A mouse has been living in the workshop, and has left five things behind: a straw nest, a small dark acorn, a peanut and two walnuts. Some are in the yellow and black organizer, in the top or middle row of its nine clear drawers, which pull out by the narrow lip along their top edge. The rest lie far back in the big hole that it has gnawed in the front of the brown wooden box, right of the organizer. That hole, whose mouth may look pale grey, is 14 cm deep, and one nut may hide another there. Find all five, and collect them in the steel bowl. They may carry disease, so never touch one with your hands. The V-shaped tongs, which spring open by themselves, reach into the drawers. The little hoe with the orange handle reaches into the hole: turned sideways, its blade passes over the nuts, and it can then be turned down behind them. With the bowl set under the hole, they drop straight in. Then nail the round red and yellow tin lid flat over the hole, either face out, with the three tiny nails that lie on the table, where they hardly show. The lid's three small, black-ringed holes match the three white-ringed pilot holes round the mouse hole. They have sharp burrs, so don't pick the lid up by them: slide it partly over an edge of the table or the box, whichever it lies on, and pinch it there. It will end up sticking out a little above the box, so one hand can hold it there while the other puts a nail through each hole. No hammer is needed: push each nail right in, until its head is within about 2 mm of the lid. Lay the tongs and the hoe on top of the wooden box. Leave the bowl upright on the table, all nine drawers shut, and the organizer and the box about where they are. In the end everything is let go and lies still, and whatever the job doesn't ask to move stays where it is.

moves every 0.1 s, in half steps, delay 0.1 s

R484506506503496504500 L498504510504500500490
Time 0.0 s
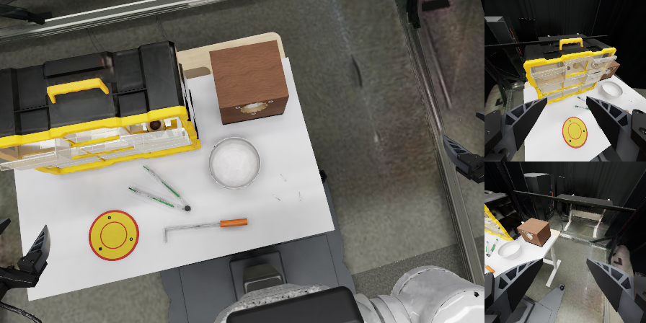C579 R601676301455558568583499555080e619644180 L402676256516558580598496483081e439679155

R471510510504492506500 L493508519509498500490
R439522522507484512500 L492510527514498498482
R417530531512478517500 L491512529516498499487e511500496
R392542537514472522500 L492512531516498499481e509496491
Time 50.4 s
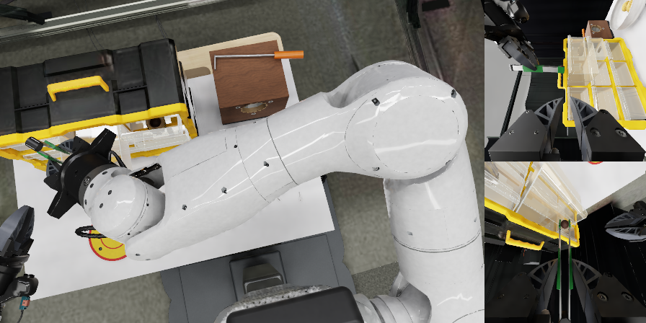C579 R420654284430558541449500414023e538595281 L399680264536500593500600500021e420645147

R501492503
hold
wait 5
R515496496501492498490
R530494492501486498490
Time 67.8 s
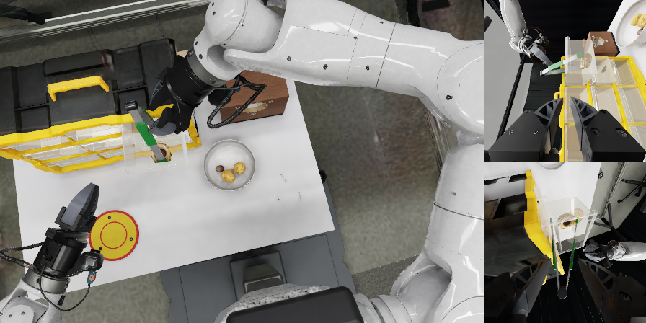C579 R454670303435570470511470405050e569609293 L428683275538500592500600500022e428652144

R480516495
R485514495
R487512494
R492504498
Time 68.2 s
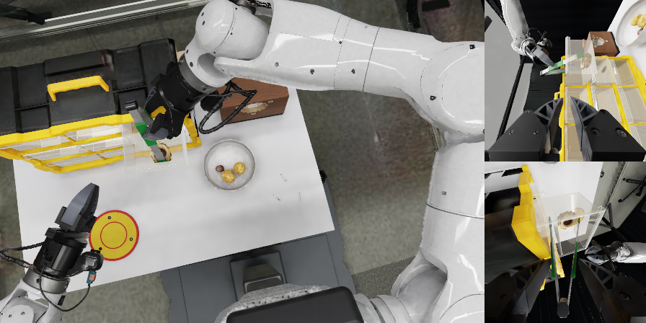C579 R451673301435570470511470405050e566611293 L428683275538500592500600500022e428652144

hold
R499498502500500500481
R500498500500500500481
R500498500500500500489
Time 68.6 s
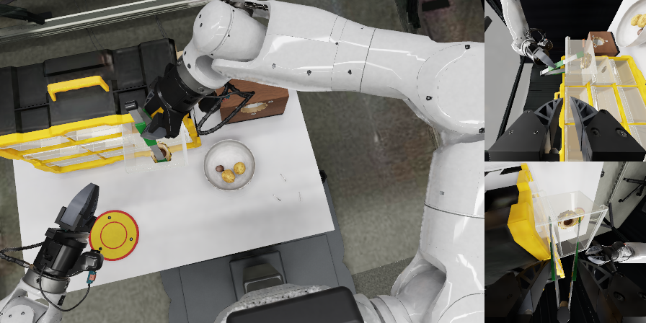C579 R450674301435570470511470405041e566611293 L428683275538500592500600500022e428652144

R500498500500500500494
R500498500500500500494
R500498500500500500494
R500498500500500500504
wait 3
R500488500500500500490
R500478500
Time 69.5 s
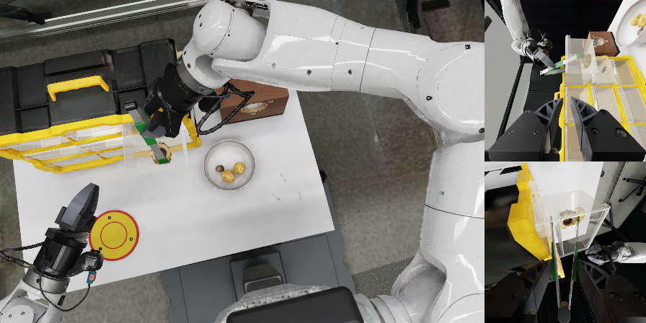C579 R450673301436570470511470405037e566611293 L428683275538500592500600500022e428652144

R500468500500500500493
R500464500500500500494
R498450499499500502495
R498440499
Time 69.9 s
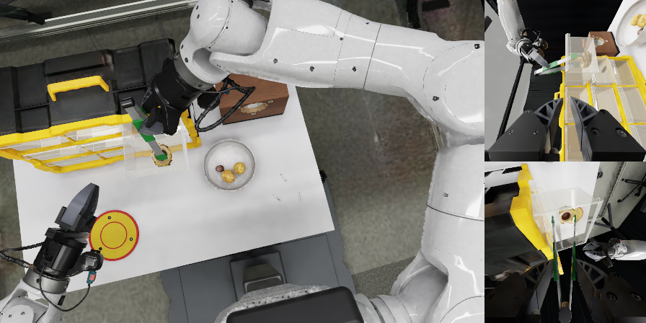C579 R451666301436571469511469405034e566607292 L428683275538500592500600500022e428652144

R500434500
R499434502502502501506
R504442497504508502505
R508450493505512503500e525460479
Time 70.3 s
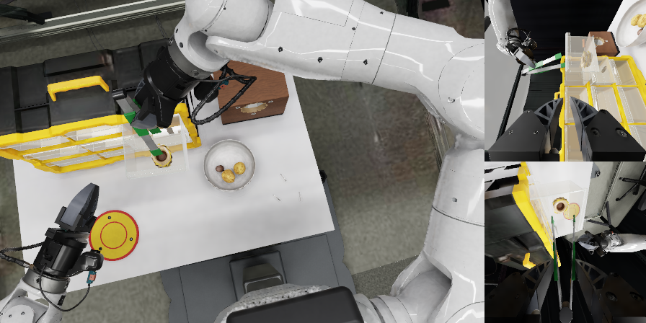C579 R450654300435571472509470405033e568601289 L428683275538500592500600500022e428652144

R514472489512526503490e548458474
R515488492520542505490
R521500479518546504487
R519498474518546504489
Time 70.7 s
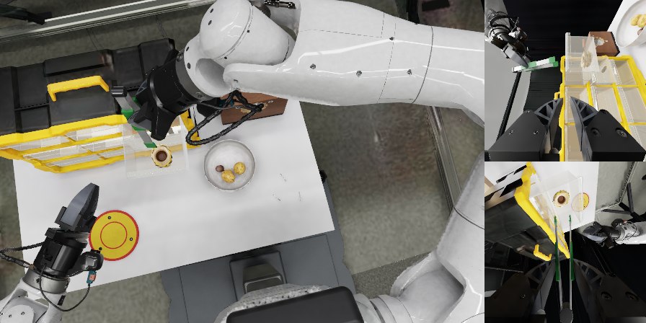C579 R453650299428570499482481404025e576594285 L428683275538500592500600500022e428652144

R518500471520544505486
R517502468520544505489
R515506467518544504488
R511508463519542502489
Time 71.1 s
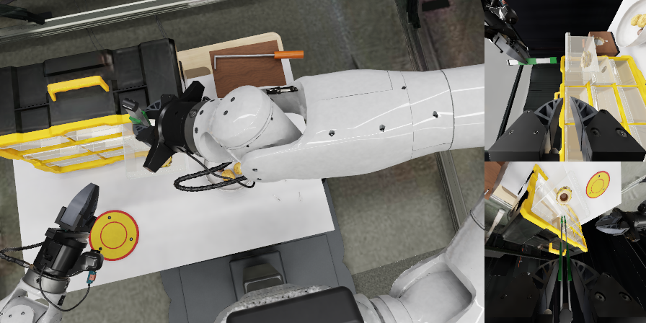C579 R456649296430565530453491412019e577588280 L428683275538500592500600500022e428652144

R507508466517538501488
R504508469514532502488
R501506479513522502490
R501504483509514500490
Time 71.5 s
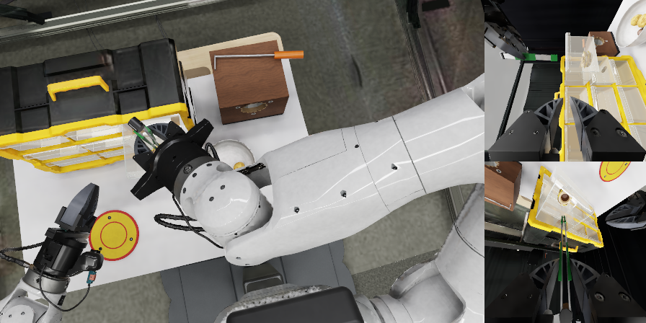C579 R458651290442558557430499429019e565581276 L428683275538500592500600500022e428652144

R500502491504506500490
R498500495
hold
hold
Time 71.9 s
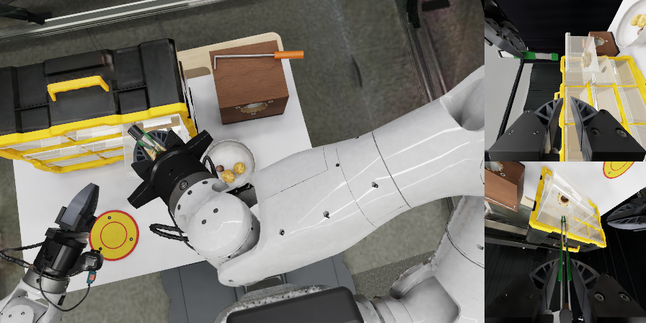C579 R458651289443557559428500431019e560580274 L428683275538500592500600500022e428652144

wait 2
R493510506500504500490
R489520510
R488542512498506499490
R490554511
R496560505
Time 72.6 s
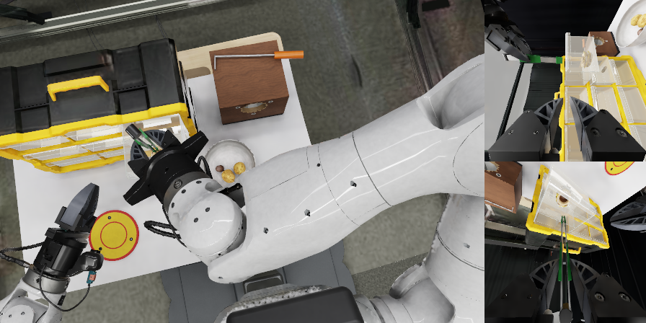C579 R455656291445557561426500433019e556581275 L428683275538500592500600500022e428652144

R499560502
R500548500
R503536499
R503518499500500500514
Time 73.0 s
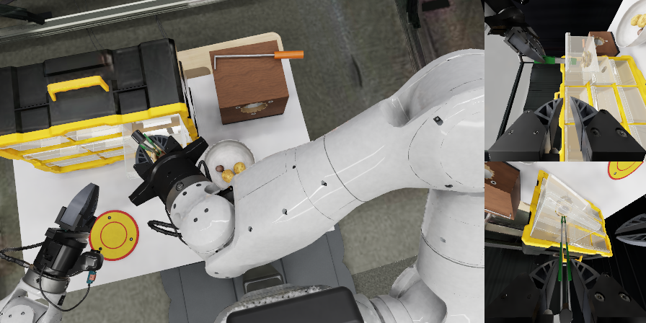C579 R455666291445557561425500433019e550584277 L428683275538500592500600500022e428652144

R503510499500500500514
R500504500500500500509
hold
hold
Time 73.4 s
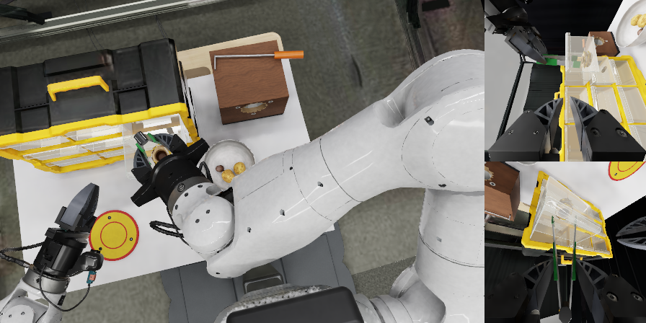C579 R455667291445557561426500433035e549585277 L428683275538500592500600500022e428652144

hold
hold
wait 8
R500510500
R500522500
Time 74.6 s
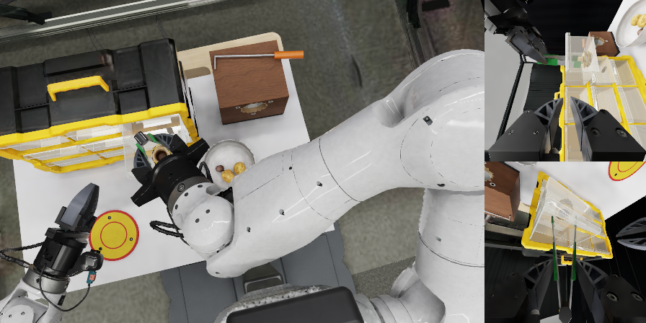C579 R455668291445557561425500433035e548585277 L428683275538500592500600500022e428652144

R501530498
R501530498
R500528500
R502526501
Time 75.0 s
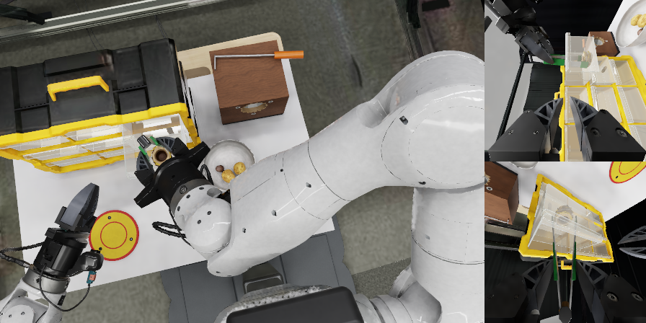C579 R455673291445557561425500433035e546587278 L428683275538500592500600500022e428652144

R502514501
R500504500
R500500500500500500466
R501500498500500500466
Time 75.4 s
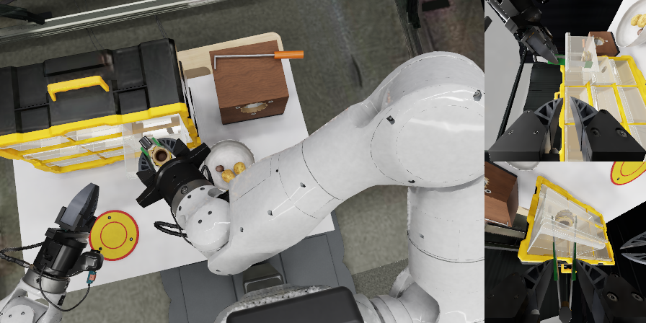C579 R455675291445557561425500433034e544588278 L428683275538500592500600500022e428652144

R501500498500500500468
R501502498498500499468
R501502498498500499468
hold
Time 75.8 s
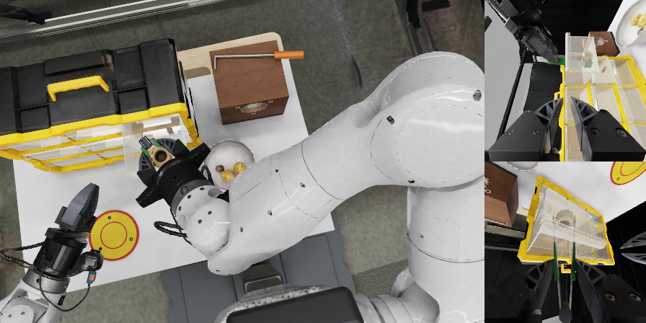C579 R455675291445557561425500433032e545588278 L428683275538500592500600500022e428652144

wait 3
R501488498
R500474500
R499450502
R498436504
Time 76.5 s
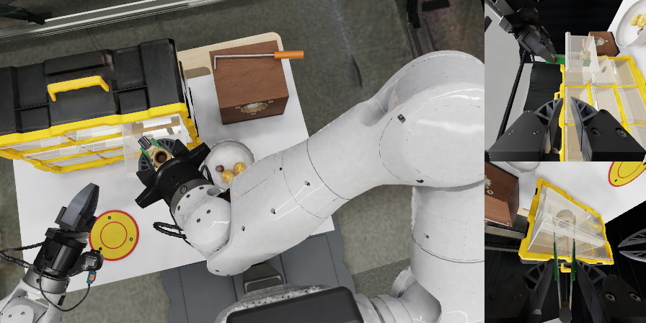C579 R455672291446559560426500433032e547587278 L428683275538500592500600500022e428652144

R498428504
R500428504
R497430505
R497432505
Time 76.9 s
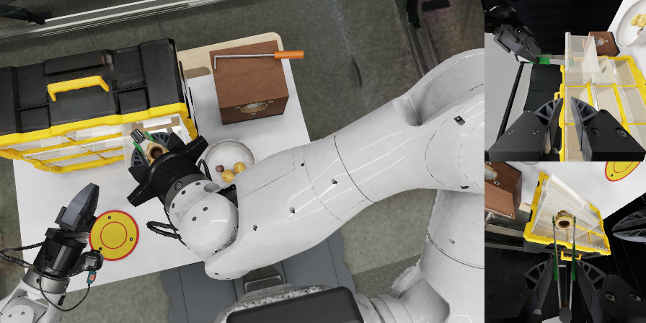C579 R455660290446559560426500433032e553583276 L428683275538500592500600500022e428652144

R497448505
R499460506
R500478504
R500486504
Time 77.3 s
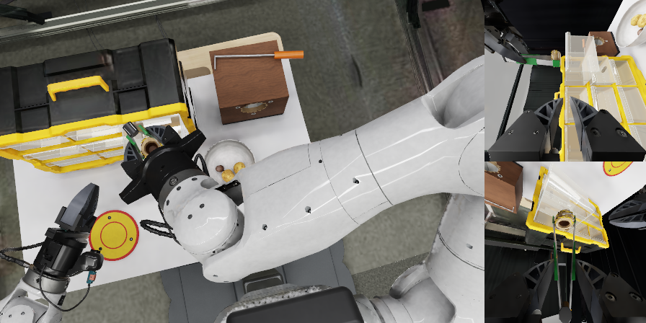C579 R455652291445558560426499433032e558580275 L428683275538500592500600500022e428652144

R501494503
R501494503
R501494503
R501494503
R501494503
R501496503
hold
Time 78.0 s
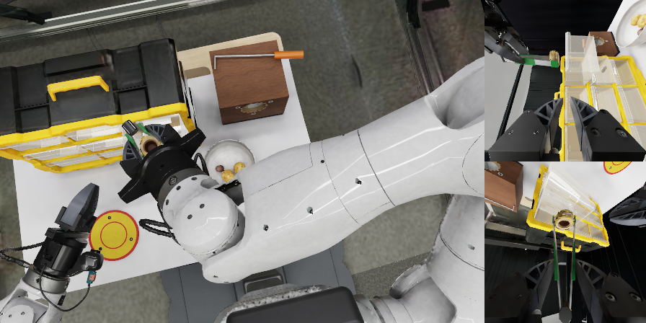C579 R455651291445558561425499433032e559580275 L428683275538500592500600500022e428652144

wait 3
R514498504501492498490
R528496507502484496490
R558494514501472494490
R580492518500458491490
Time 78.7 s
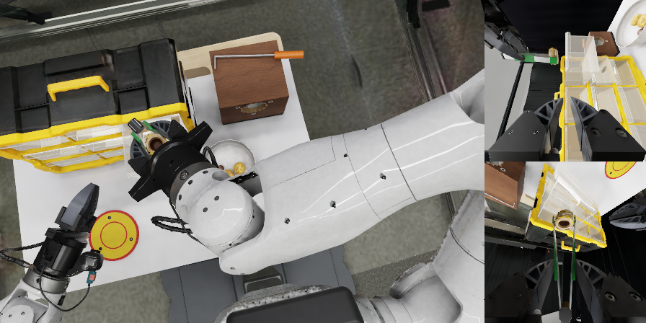C579 R460650291439559553436503423032e572582274 L428683275538500592500600500022e428653144

R594496525500454491490 L514500498503498499500e520518494
R597504524497452492490 L528502498506496496500e533524491
R585536522495456496490 L558502494514494493488
R573560523496462500490 L579504491521492492488
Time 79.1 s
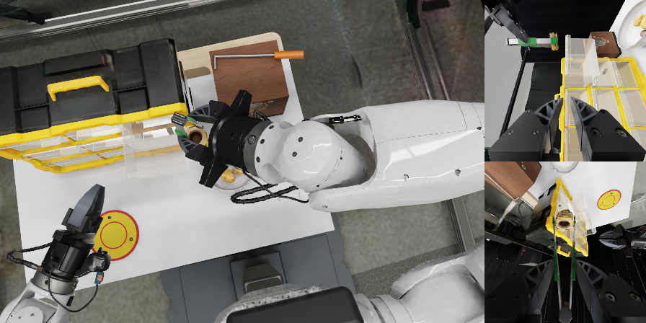C579 R476650294428562532465507407032e598591273 L432684274536497593501600503019e433656143

R551598513493470501490 L591504490522490491491
R532612513492478503490 L591504490522488491500
R520624505490480502490 L577500506516492490493
R516622508492480503490 L562500523510496494500
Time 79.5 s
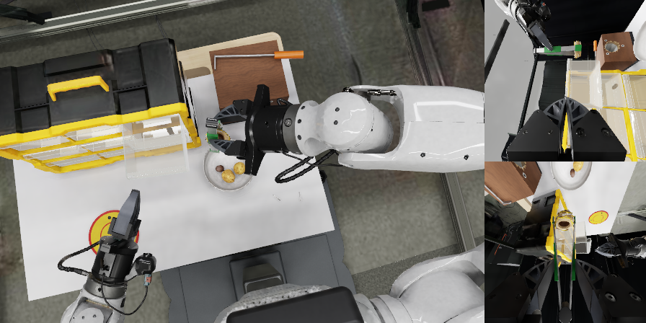C579 R484668297422561513488505401032e610606274 L449685273529481594505598518002e444662141

R515624505492478503490 L539496543505498498500
R514626504495478502490 L524496556
R514618504495480502490 L503490568
R512610503493482501490 L491492575
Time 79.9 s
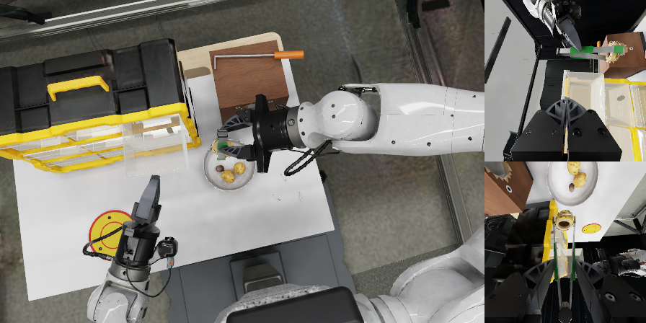C579 R486692298418558498504502400032e606615281 L456686281527479594506598520000e447671146

R508592506496490498490 L485494579
R505578504499494497490 L485494579
R501570503 L485492568
R501570503 L488492558
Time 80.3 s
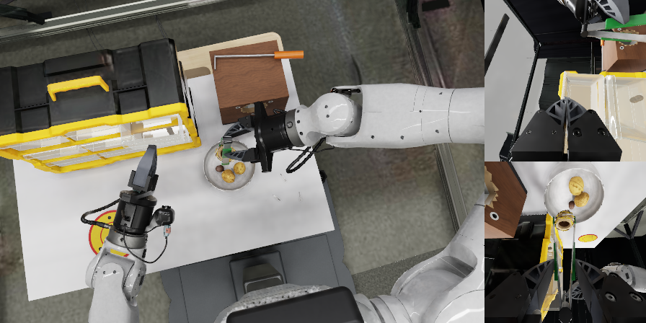C579 R488711300418557491512501401032e599623287 L453685298527479594506598520000e444683157

R500560500 L491494542
R500548500 L494494531
R500536500 L496498522
R501530498 L497498521
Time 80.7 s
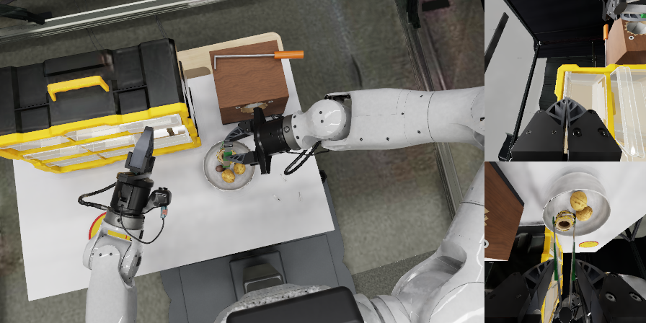C579 R488720300418557491512501401032e596629289 L452685305527478594506598521000e442687164

R499526497 L497498512
R499526497 L498498504
R501516498 L498500486
R502508496 L496500471
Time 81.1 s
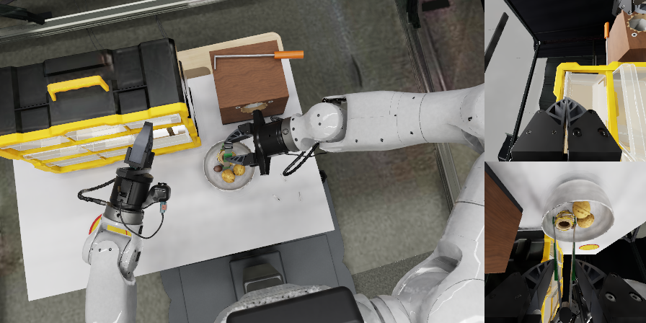C579 R488724300419557491512501401032e594631290 L452685306527478594506597521000e442687165

R501504498498500499514 L497516450497500501514
L499528437495500502508
R499504497500500500496 L500564438488500503517e497460454
R499504497500500500487 L504588444485502504512e497466465
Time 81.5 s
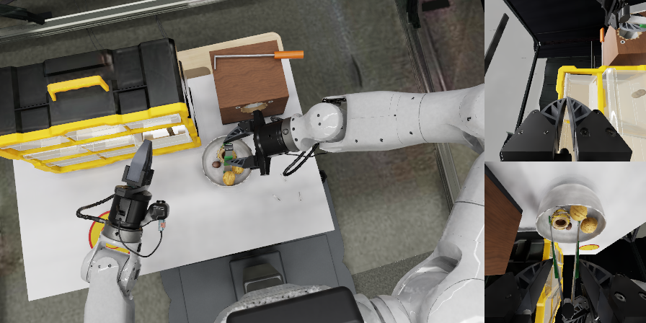C579 R488724300418557491511500401042e594631290 L451688296527479594505598520011e442682158

R500502496498500499493 L501594470483502503513
R500502496 L497582492486500502506
R500502496 L498554504492500503505
L497534505495500502500
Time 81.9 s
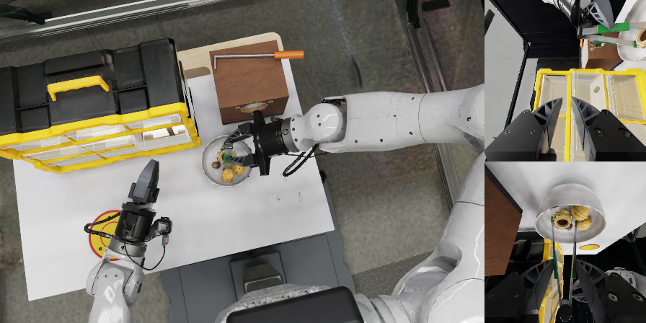C579 R488724300418557491511500401035e594631290 L451706291528490595503600509027e442680155

R501502498500498500507 L498514504
L500506500
hold
hold
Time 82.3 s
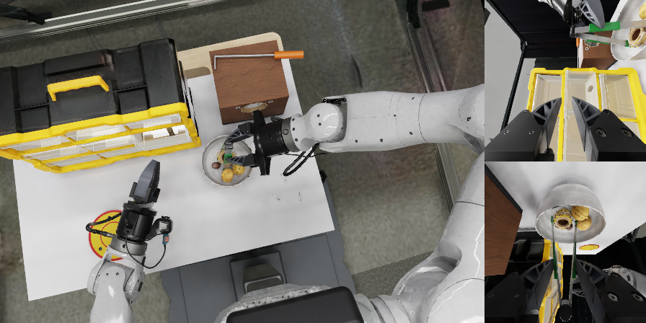C579 R488724300418557490512500401035e594631290 L451708291528491596503600508028e442681157

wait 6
L503500512
L504500524
L504498537
L504498544
L503494537
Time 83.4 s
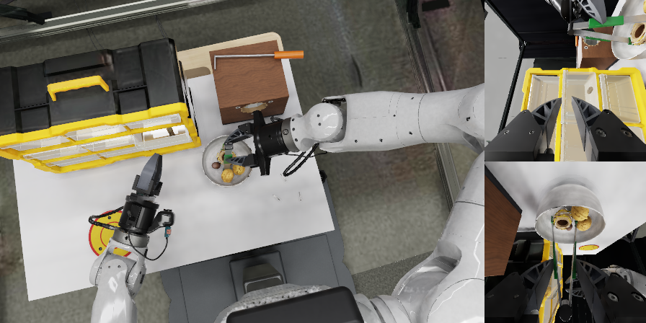C579 R488724300418557490512500401035e594631290 L452709296528492596502600508028e442683160

L502494529
L502498523
L502498519
L501498512
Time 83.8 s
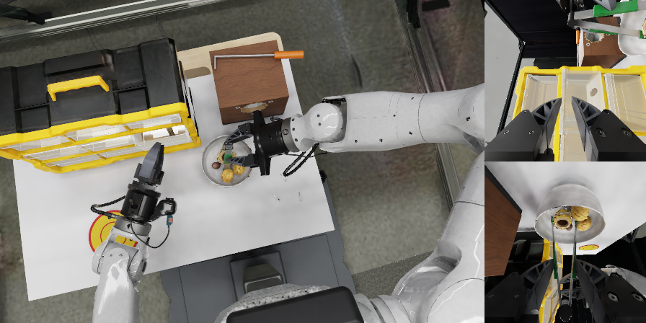C579 R488724300418557490512500401035e594631290 L452708302528491596502600508028e442687164

L500498504
L499498502500500500473
L499498502500500500473
L500502500498500499487
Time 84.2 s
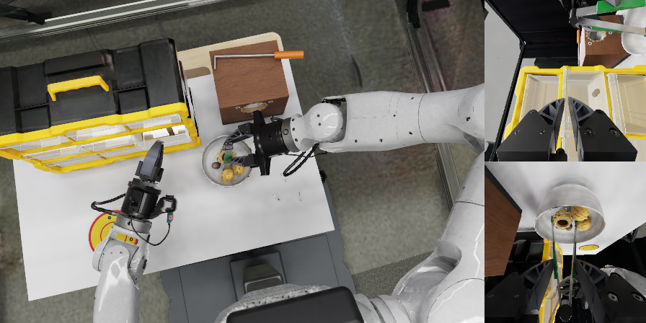C579 R488724300419557490512500401035e594631290 L452707303528490595502600509011e442687165

L500506500498500499490
L502506486498500499490
L505506471498500499490
L511506448
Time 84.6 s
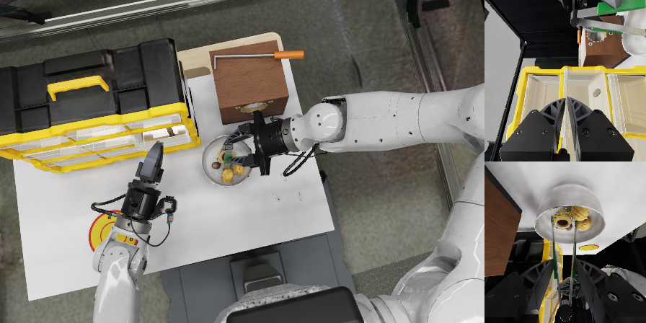C579 R488724300419557490512500401035e594631290 L453707301528490595503600509011e442686163

L515506432
R500488500 L514506429
R500476500 L515506432
R499464502 L511506450
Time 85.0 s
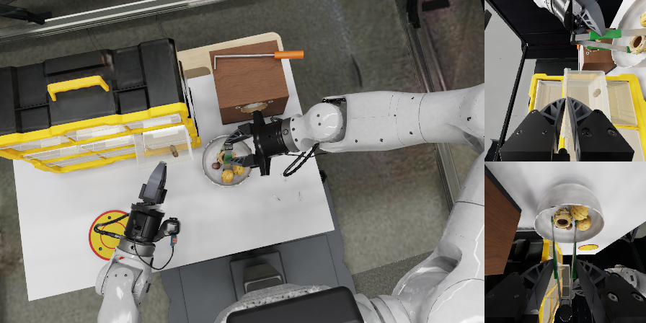C579 R488722300419557490512500401035e595630290 L456707287528490595503600509011e444679154

R499458502 L506506463
R499446502 L504506482497500501516
R499436502500502500500 L501506494497500501516
R494416499500514500490 L500504500499500502512
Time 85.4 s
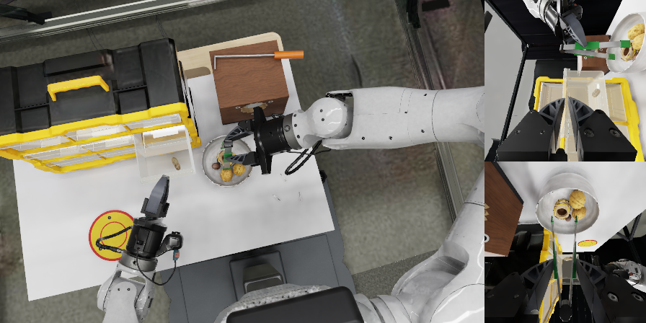C579 R488713299419558490512500401035e599624287 L457708283528491596503600508025e444676150

R491400496501524503490
R490386489501526503479 L496500485
R490382489501526503483 L492498470
R474380485503528504477 L463496461496504500500
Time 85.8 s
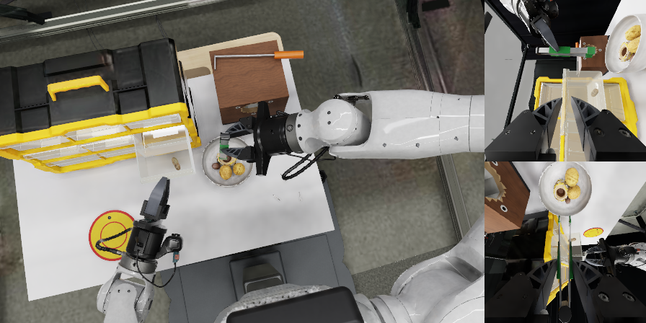C579 R487695299419558504495499400022e605617282 L456708281528491596502600509026e444674149

R465386481503532504480 L439488460495506502500
R433416468504540502482 L413480474494508504500
R406448460502548501482 L401480484489512504500e424452506
R405478448500536500482 L407482491492512507495e430458513
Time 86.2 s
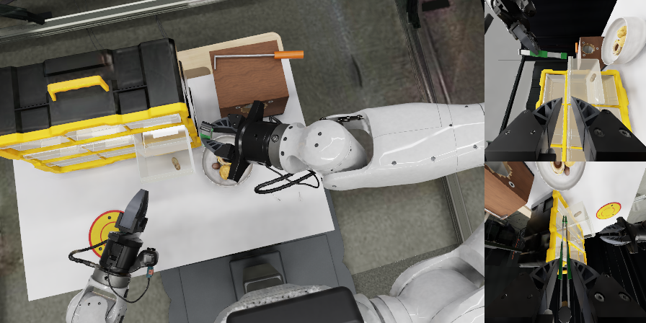C579 R477676297423557529464500407019e601611282 L443705275533495594503600505026e437667147

R414490453501526498490 L426486492493510506495
R439496471501518498490 L447490495495506502500
R457496479502510501490 L463492498
R479498492500506500490 L483496499
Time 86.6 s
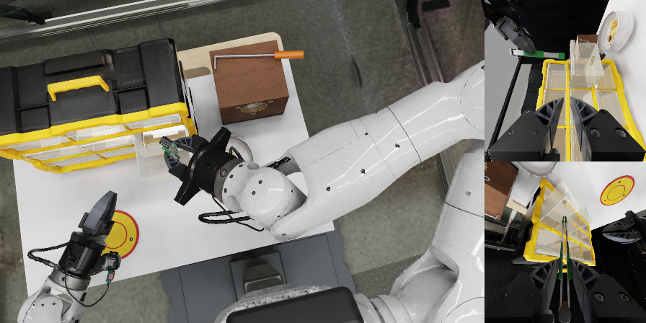C579 R463675290431558544446500416019e576608292 L429702273539500592500600500022e427661149

R494498495 L494498499
hold
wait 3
R498502504502510501490
R497506507502518501490
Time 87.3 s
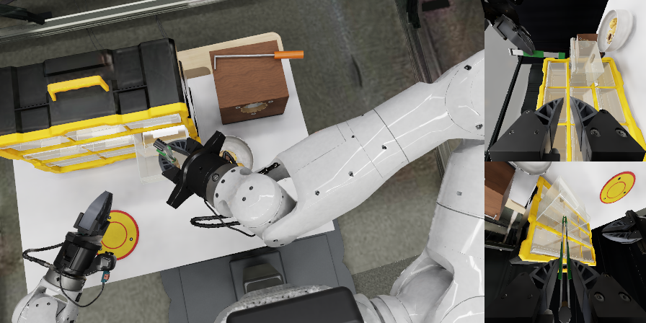C579 R461674290432557546444500417019e570609292 L428702273539500592500600500022e426660149

R489518504500530500490
R487524509500544500490
R484542497498528499490
R486556493498512499490
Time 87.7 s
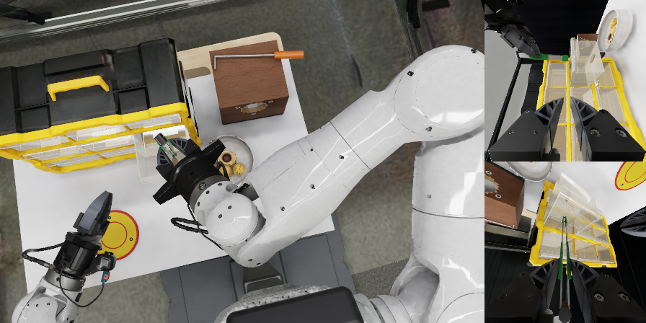C579 R460679292446557562425500434019e555612293 L428702273539500592500600500022e426660149

R497566501e455504492
R500568500e460500492
R501554503503498499514
R500544500500498500509
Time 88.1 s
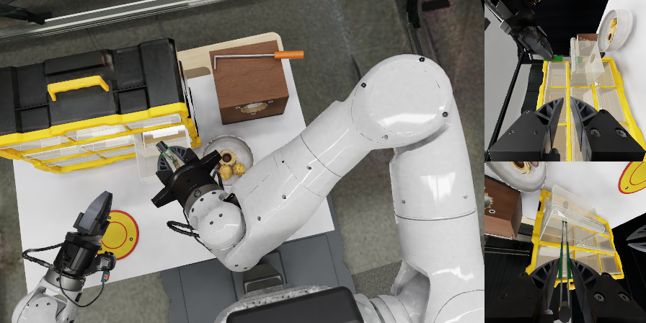C579 R459691292448557563423500436021e547614292 L428702273539500592500600500022e426660149

R501534498500500500506
R501528498e477498493
R501526498e477492492
R497520501
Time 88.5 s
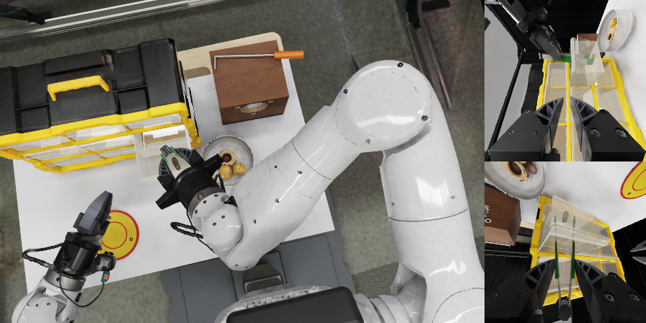C579 R460697292448557563423499437031e544616292 L428702273539500592500600500022e426660149

R499512502501500498506
R498506499
R501506498498498499490
R501506498
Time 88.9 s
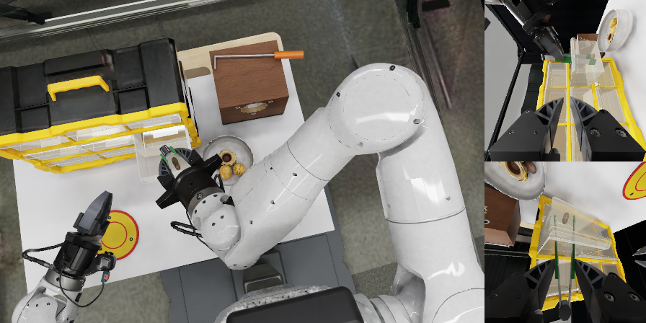C579 R459698293447557563423500436030e542616291 L428702273539500592500600500022e426660149

R503506499499500497471
R504506497501500498473
R504506497500500500480
R503506499498500499480
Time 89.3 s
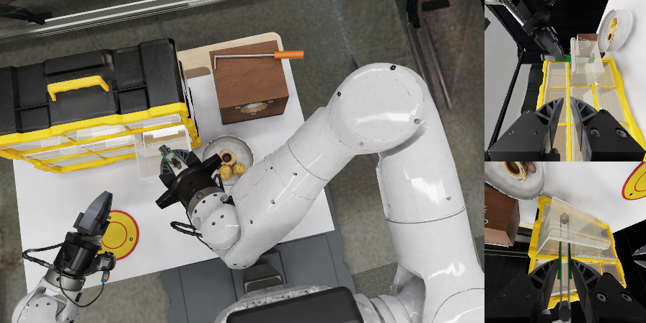C579 R459698293447557563423500436021e543616291 L428702273539500592500600500022e426660149

R503506499499500497480
R503504499
R504506497
R503506499
